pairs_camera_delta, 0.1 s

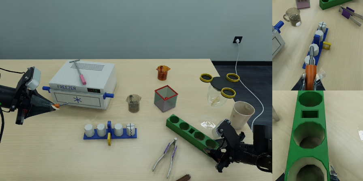R 259 196 662, -56 6 83, 72 -46 52, 42. L -256 49 573, 79 25 55, 31 62 -73, 13. Camera 605, 0 -76 -65

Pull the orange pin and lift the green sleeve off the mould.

R: position x=-3 y=+2 z=-2 rotation rx=-0.2 ry=-1.2 rz=+0.1 grip=-42 | L: position x=+0 y=+0 z=+0 grip=-13
